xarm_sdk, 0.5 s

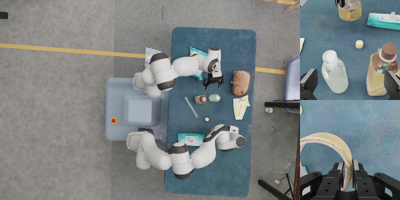R 601 -105 124, -3 -1 -100, 98 -17 -3, 10. L 454 243 230, 23 -75 -62, -97 -26 -6, 85. Camera -56 107 2014, 3 0 -100, 99 11 3
right.set_servo_cartesian([600.7, -104.7, 124.2, -178.4, 0.8, 80.0])
right.set_gripper_position(102)
left.set_servo_cartesian([454.4, 242.7, 229.5, -174.9, -51.7, -79.2])
left.set_gripper_position(850)

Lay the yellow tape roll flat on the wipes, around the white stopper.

right.set_servo_cartesian([530.3, -138.2, 138.2, -180.2, 0.0, 80.0])
right.set_gripper_position(2)
left.set_servo_cartesian([532.5, 223.5, 238.8, -177.3, -45.4, -79.8])
left.set_gripper_position(845)
